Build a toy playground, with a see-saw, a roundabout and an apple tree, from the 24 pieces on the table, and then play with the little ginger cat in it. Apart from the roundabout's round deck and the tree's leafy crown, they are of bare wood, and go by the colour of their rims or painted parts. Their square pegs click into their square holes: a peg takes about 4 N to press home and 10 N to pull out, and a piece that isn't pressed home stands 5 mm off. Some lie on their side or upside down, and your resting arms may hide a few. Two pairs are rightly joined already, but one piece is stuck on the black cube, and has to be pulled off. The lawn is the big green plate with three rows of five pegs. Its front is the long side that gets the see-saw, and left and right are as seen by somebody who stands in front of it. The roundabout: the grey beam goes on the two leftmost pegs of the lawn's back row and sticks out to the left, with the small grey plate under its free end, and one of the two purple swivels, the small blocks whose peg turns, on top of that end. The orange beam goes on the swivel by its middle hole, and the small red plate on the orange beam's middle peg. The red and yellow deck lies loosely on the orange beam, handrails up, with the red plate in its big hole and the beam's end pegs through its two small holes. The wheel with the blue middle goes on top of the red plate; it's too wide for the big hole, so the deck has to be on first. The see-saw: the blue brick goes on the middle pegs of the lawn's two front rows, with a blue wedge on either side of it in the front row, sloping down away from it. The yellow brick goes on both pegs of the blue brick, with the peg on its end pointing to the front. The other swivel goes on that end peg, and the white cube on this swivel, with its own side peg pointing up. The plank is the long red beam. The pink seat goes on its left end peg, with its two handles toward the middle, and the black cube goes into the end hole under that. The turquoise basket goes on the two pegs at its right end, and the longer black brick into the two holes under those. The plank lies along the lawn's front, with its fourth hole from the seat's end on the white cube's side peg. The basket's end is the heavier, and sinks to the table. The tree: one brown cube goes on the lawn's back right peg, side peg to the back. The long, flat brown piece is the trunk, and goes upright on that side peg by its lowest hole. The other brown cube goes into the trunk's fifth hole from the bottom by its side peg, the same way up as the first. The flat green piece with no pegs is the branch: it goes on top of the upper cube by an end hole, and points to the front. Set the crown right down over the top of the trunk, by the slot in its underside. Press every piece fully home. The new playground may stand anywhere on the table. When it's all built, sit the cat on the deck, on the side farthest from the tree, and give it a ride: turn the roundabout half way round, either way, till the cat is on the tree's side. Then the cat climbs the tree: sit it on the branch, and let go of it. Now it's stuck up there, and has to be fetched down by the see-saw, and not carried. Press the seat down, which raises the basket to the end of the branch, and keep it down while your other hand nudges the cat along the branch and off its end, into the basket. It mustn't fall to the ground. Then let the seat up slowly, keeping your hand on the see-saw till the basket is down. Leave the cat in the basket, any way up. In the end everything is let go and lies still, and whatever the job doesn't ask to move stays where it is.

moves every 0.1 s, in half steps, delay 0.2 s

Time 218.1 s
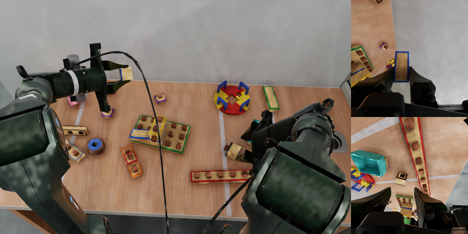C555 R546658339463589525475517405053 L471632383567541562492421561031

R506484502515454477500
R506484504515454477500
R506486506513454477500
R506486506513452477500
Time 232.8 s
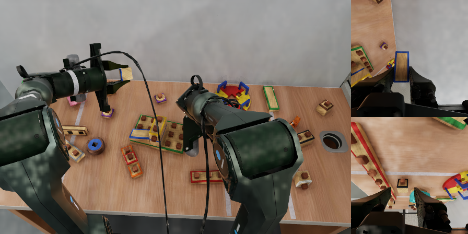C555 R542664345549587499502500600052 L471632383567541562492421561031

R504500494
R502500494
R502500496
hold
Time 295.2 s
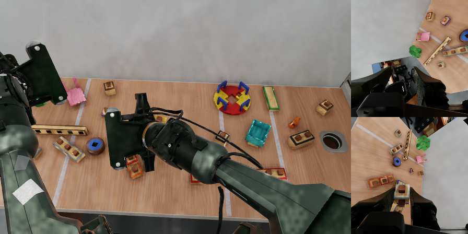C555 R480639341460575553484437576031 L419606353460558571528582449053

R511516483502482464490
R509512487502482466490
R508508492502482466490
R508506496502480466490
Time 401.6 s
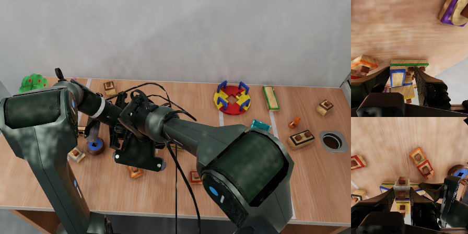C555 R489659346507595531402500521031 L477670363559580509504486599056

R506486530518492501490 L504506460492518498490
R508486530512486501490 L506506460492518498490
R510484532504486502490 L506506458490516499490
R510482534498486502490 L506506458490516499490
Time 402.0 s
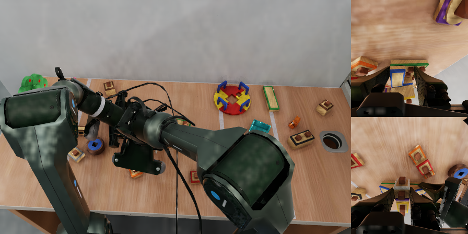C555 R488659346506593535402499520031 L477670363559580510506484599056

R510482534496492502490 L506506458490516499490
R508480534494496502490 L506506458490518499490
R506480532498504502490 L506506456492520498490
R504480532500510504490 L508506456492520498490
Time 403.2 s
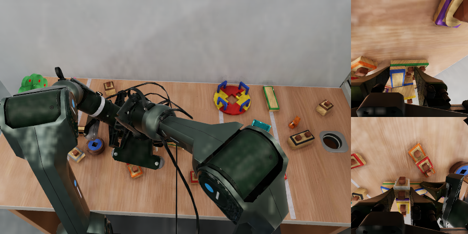C555 R489659347509594532403501525031 L477670363558581510505484599056

R503482526504492506490 L508506456490518497490
R503482526504492506490 L508506456490516497490
R503482526506494504490 L508506456490516497490
R503482526508498504490 L508506456490518497490
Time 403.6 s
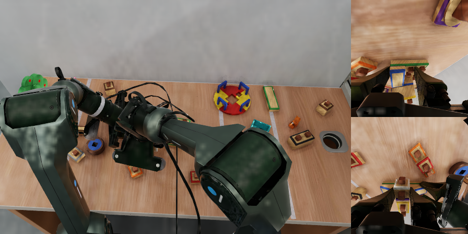C555 R489659347507595532402499522031 L477670364558581510505484599056

R503482526508500504490 L508506456490518497490
R503482526508500504490 L508506456490516497490
R503482526508500504490 L508506456490516497490
R501482526510500503490 L508506456490518497490
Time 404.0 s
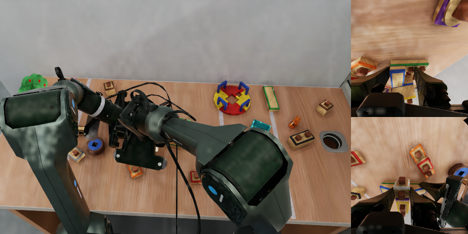C555 R489659347506595531402499520031 L477670364558581510505484599056

R501482526510502503490 L508506456490518497490
R503482526510502503490 L508506456490516497490
R503482526510500503490 L508506456490516497490
R501482526510500503490 L508506456490516497490
R501482526510500503490 L508506456490516497490
R503484526510502503490 L508506456490516497490
R503482526510502503490 L508506456490516497490
R500500500500500500490 L500500500500500500490
hold
L500502496
R500498504 L502504492
R502496504500504502490 L505504484496502498490
R504494502498508504490 L509504476492502496490
R504494502498508504490 L509506476492502496490
R502496496496508502490 L507502484494500496490
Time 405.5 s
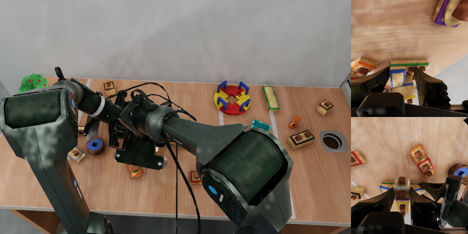C555 R489659347506595531402499521031 L477670364558581510506484599056

R502498492496506502490 L506500492496496496490
R501500488494504500490 L506500496498494496490
R501502484494504500490 L504500498498492496490
R501504482494504500490 L504498502498490496490
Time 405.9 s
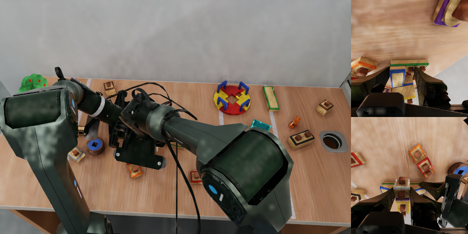C555 R489659347505595530403498522031 L477670364558581510506484599056

R501504480492506500490 L504498504498490496490
R501504478492506500490 L504498506498488496490
R501504478492504500490 L504500504496488496490
R501504478492504500490 L504500504496488496490
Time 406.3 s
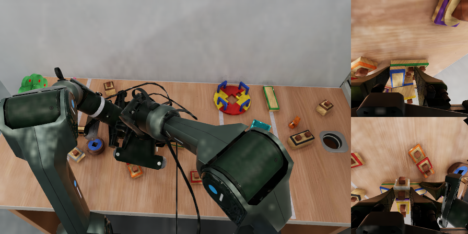C555 R489659347505595530403498522031 L477670363558580511506483598056

R501504478492504500490 L504500502496488494490
R501504480492504500490 L504500502496488494490
R501504480492504500490 L504500502496488496490
R501504482494504500490 L504500502496488496490
R499504484494502500490 L504500502494488496490
R499504484 L504500502494488494490
R501502488 L504500502494488494490
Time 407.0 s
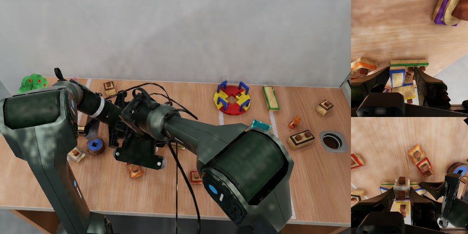C555 R489659347504596529403497523031 L477670363559580511506482598056

R503502490 L504500504494486496490
R503502490 L504500504494484496490
R504502492 L502500504492484496490
R504502494 L504500504492484494490
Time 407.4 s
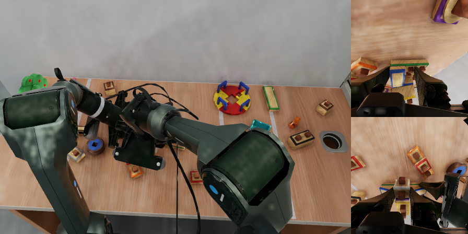C555 R489659346504596528403497525031 L477670363559580511508482598056

R502502496 L504500504492486496490
R502502496 L502500504492486496490
R502502496 L502500504492484496490
R502502496 L502500504492484496490
R502502498 L502500504494486496490
L502500506494486496490
L502500506494486496490
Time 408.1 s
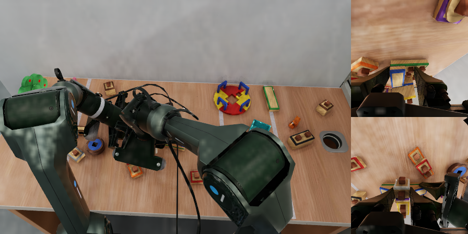C555 R489659346504596528403497525031 L477670363559580510507482598056

L502500506494486496490
R500500506502500500490 L502502498494492496490
R503496514506500500490 L504502492492496496490
R501496514506500500523 L504502492492494496515
R501498512506498500523 L504504494492494498515
R501498512504500500519 L502504496494494498513
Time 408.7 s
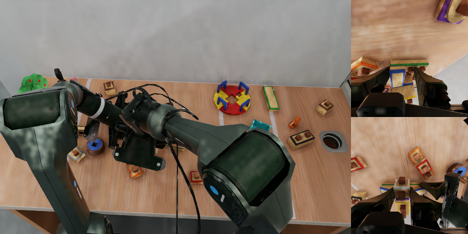C555 R489659346505596528403498525033 L477670362559580510507483598057

R497494518506500504500
R493492522508498504500
R491492524508498506500
R491492522508498504500
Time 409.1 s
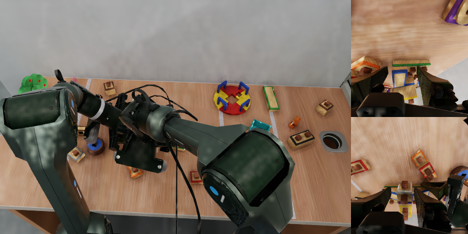C555 R490660344507596526403501525052 L477671361559580509505485599069

R493492518508498504500
R495494516506500504500
R496472502 L482484503
R495450488500500500500 L462468504
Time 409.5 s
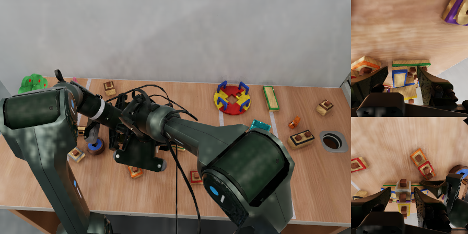C555 R489659346506596528403499524052 L477671361559580509505485599069

R497442482 L454460506
R501446476 L450452511
R503464472494502500500 L463448520510494499484
R506476468492504502500 L469446528514490501484
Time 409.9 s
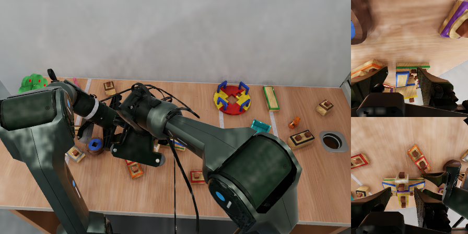C555 R489651346505595531403498524052 L471670361558581507505488599069

R519478471492512504500 L467442528520494509491
R529474476494518508500 L461440526525500517500
R543472480497526512500 L455442524527510527500
R557474481499534516500 L453448526530516532500
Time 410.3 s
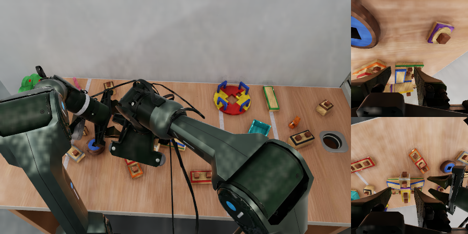C555 R490647343504596529404496528052 L467665362555583512503483599054

R565482477499540520500 L453456528528522537500
R565488475497542522500 L458460530528524537500
R563494475497542522500 L462464534526528539500
R559498475499542522500 L468466536526530539500
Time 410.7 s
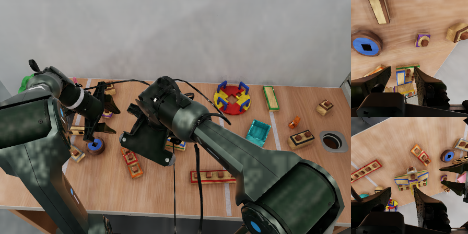C555 R500642342501595531412486546052 L459662364541590516517476596054

R555500475501542524500 L470466540526532539500
R551502475503544524500 L470464542526532537500
R547502476503544524500 L472464546524532537500
R545504476503542524500 L474462547524532537500
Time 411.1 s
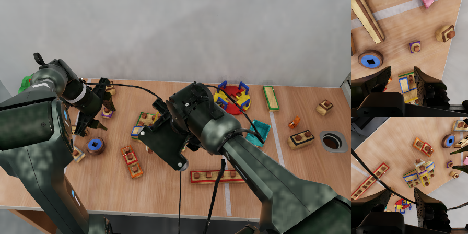C555 R510640339497594533428475565052 L455662367526595517538474589054

R543506474505542524500 L479462551524532537500
R543508472505542526500 L481464553524534537500
R541508472505544526500 L483466557522534537500
R537508472505542526500 L485466559522534535500
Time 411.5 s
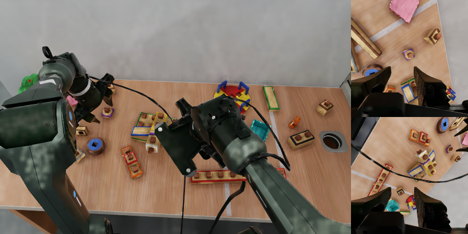C555 R519640336495592538448465578052 L451660372511597522558476578054

R533508472507540524500 L489470563522534535500
R529510472507538522500 L491470565522534535500
R521510477505532520500 L496472568522534533500
R515508481505526518500 L500472570522534533500
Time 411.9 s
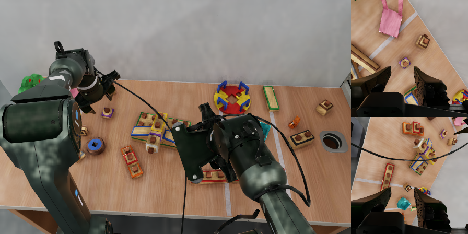C555 R526640332494590544472456585052 L449660379497596528576484563054

R505506488503516512500 L504476574522536531500
R500506492500508508500 L508480574522534529500
R496506496498504506500 L507478558519524521500
R496506496 L509482550517520515500
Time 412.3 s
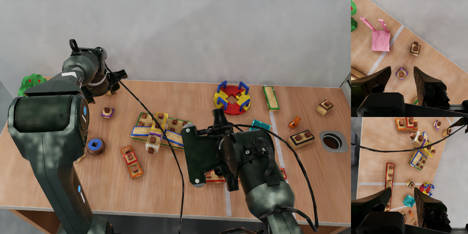C555 R528641330494588547483453587052 L449661388487592536589494546054

R494506496 L506484546515516511500
R494506496 L508486546515514511500
R496506496 L506480536512510507500
R498504496 L506480532512508503500
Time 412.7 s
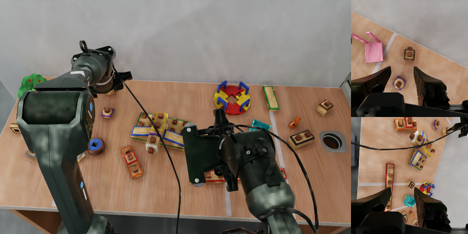C555 R528641330493588546484453587052 L449663393484590541593500536054

L503482528512504501500
L503484528512504501500
L503486528510504501500
L503486526510504501500
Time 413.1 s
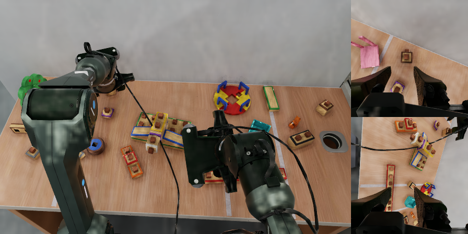C555 R527642330492588546485453587052 L450665396484589543594502533054

L503486524510502501500
L503480522510502499500
L503476520508500500500
L503474516508500500500
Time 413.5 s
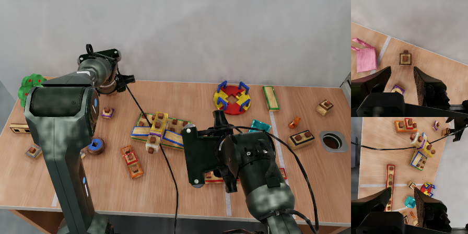C555 R528641330492588546485453587052 L450667397483588544595503531054

L503474516508500500500
L503472516508500500500
L503472516508498498500
L503474514508498498500
L502480508506498498500
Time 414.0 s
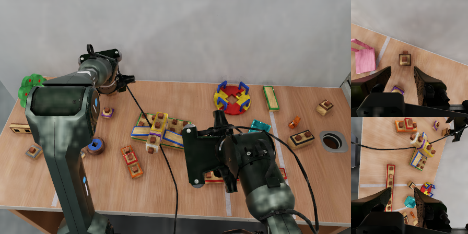C555 R528642330492588546485453587052 L450667398483588545595503530054

L502486504
L502490502
L502494502
hold
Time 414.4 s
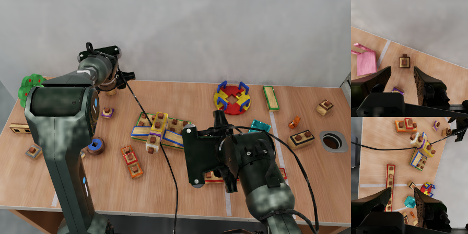C555 R528642330492588546485453587052 L450665399483587547595502530054

hold
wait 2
L497510510
L495520520502502498500
L495522520
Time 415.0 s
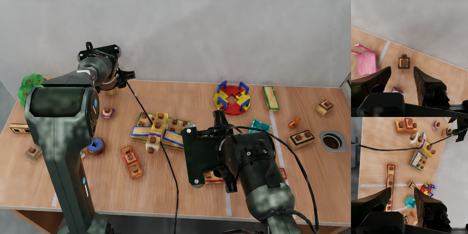C555 R528642330492588546485453587052 L450664400484586548595501531054

L493532516
L491532513
L489530513
L487530511
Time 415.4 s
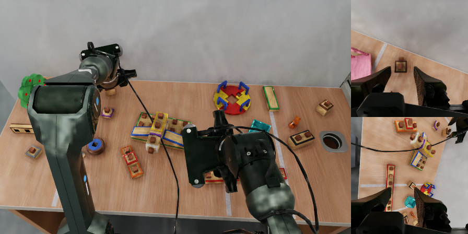C555 R528642330492588546485453587052 L451667403485586549595499530054

L486526509
L486524509
L486524509
L486524507
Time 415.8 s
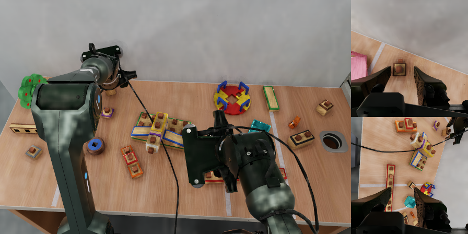C555 R528642330492588546485453587052 L451669404486586549595499530054

L488520505
L488516501
L488514501498500502460
L488512501498500504460
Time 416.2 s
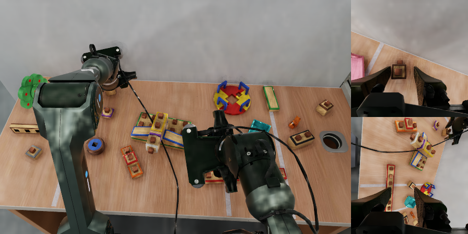C555 R528642330492588546485453587052 L451671405486586549595499530054

L490512501498500502460
L490512499498500502470
L492512498498500502470
L492512498498500502470
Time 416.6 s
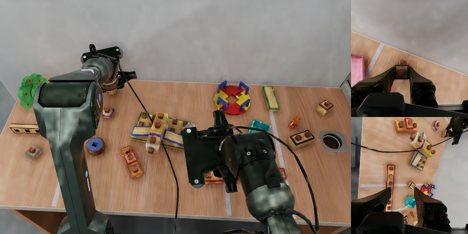C555 R528642330492588546485453587052 L450671405485586549595499531031

L494510496
L494510496
L496510496
L498510494
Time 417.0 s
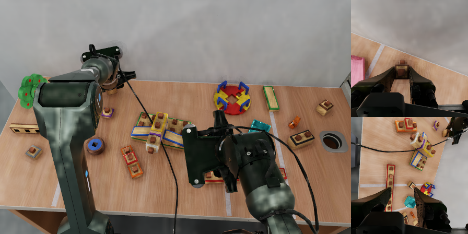C555 R528642330492588546485453587052 L450671406485585550595499530031

L498508494
L498508496
L498508496
L498508496
L498506496
L498506496
L498506496
L498506496
L498506496
L500506496
L500504496
L498504496
L498504496
L498504496
L500504496
L500504496
L498488496
L498472494
L493464484494502500490
L489456479494504500490
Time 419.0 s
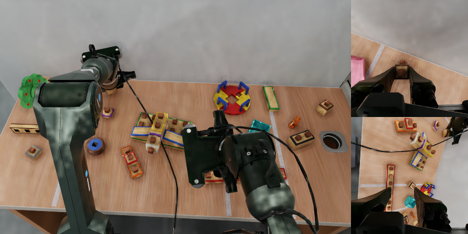C555 R528642330492588546485453587052 L449671406485585550595500530031

L480440461494510500490
L475426451494516500490
L475420443496526498490
L479416443500532496490
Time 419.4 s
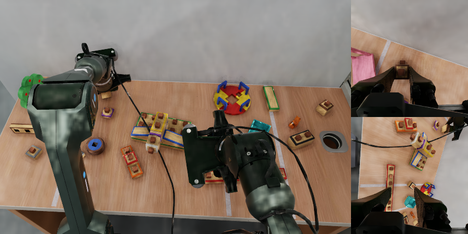C555 R528642330492588546485453587052 L444670398485590541596504526031

L489422444506538494490
L495430444510540491490
L501440450516542491490
L506446456520544493490
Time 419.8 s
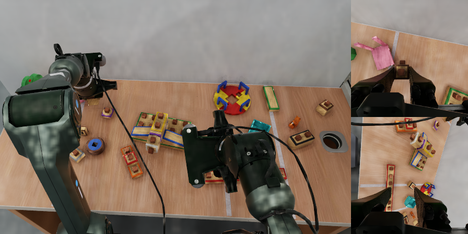C555 R528642330492588546485453587052 L439664386496593537600501509031

L508458468524540495490
L511466477526534499490
L507480488526526501490
L502490496526520505490
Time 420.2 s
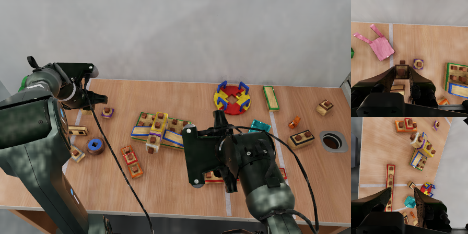C555 R528642330492588546485453587052 L438663376511591540599494487031

L496498502524512507490
L492498506520506509490
L493496510516500507490
L493494512514500507490
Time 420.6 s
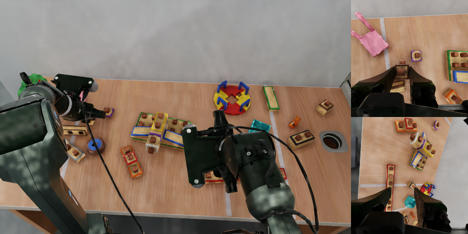C555 R528642330492588546485453587052 L438668372515588544597495477031

L497492514512498505490
L499490518512500505490
L499492518510498505490
L499496516508498504490
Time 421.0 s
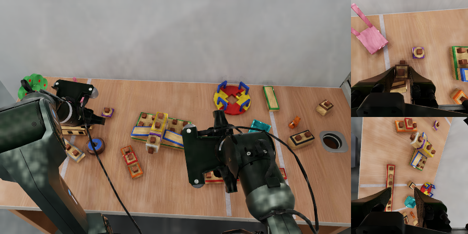C555 R528642330492588546485453587052 L438671372514587547597497477031

L499500514508498504490
L501506512506498504490
L501504510504498504490
L500504508
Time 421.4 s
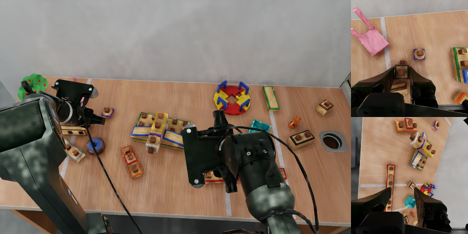C555 R528642330492588546485453587052 L437671373513586549597499477031

L500504506
L500504506
L500504506
L500504506
L500504506
L500504506
L500504506
L500504506
L500504506
L500504506
L500504506
L500504504
L500502502
L500504502502498502524
L502504502502498502524
L502502502502498502519
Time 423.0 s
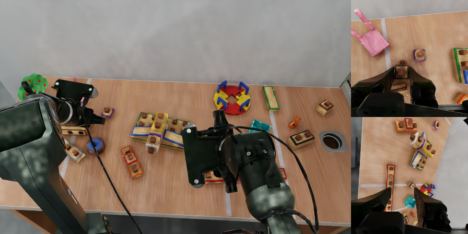C555 R528642330492588546485453587052 L437671373513586549597499477034

L501482512508498504500
L501478514508498504500
L501478514508498502500
L503478514508500502500
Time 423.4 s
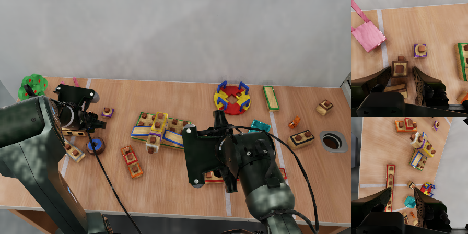C555 R528642330492588546485453587052 L437675372513587547597498478053

L501480512506500502500
L501482510506500504500
L498468496
L497452482
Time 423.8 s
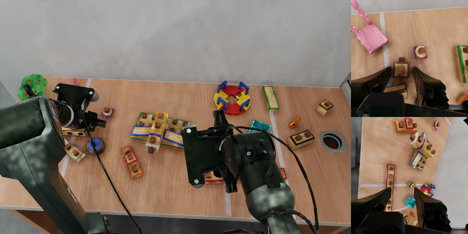C555 R528642330492588546485453587052 L437673372512586549598499478053

L499450472
L498458466
L501466472494500494500
L503468478491498490500
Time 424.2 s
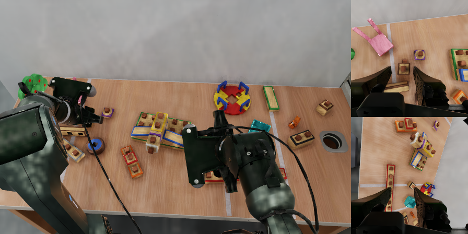C555 R528642330492588546485453587052 L436664371509585552598502478053

L503468480489494489482
L501468480489488487482
L501474476483480483490
L501478472479474481500
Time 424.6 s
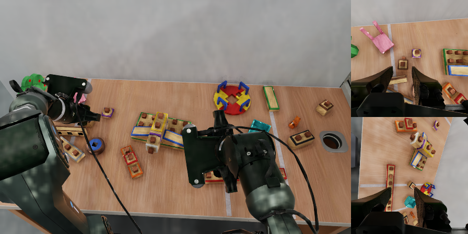C555 R528642330492588546485453587052 L437659368512586549598497482036

L498484468475470481500
L496488466473466481500
L492494466473464483500
L490496466473462485500
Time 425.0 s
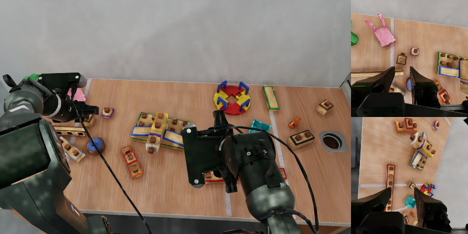C555 R528642330492588546485453587052 L437656364515590541599485498035

L486498469471462489500
L486500469472462491500
L484502469472460493500
L484506469472460493500
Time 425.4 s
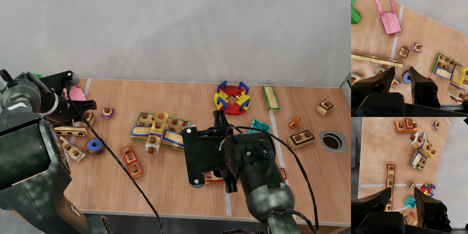C555 R528642330492588546485453587052 L436655359513594532596480521035

L484508469472460495500
L484510471472460497500
L482512471472458499500
L482514471472458499500
